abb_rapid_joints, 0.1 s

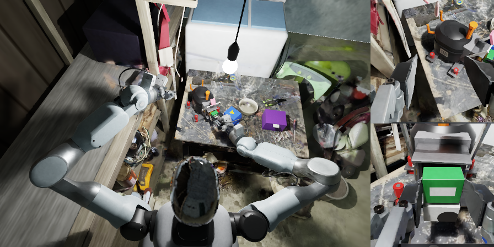R joints -133 -30 80 112 91 13 18, 620 -127 129, 83 49 -26, 51 -86 2, 40. L joints 84 45 -79 -101 -143 41 -18, 583 121 384, 68 -35 -64, -46 -89 0, 50. Camera -97 19 1188, 52 2 -85, 3 -100 -1
T_ROB_R: MoveAbsJ [-133.1,-29.7,80.5,111.8,90.6,12.9,18.1], vmax, fine, tool0;
T_ROB_R: g_MoveTo 39.8;
T_ROB_L: MoveAbsJ [84.0,44.9,-78.8,-100.6,-142.8,41.4,-17.9], vmax, fine, tool0;
T_ROB_L: g_MoveTo 50.0;

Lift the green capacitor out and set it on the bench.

T_ROB_R: MoveAbsJ [-131.1,-28.9,81.4,112.5,91.8,11.1,17.5], vmax, fine, tool0;
T_ROB_R: g_MoveTo 27.1;
T_ROB_L: g_MoveTo 49.7;
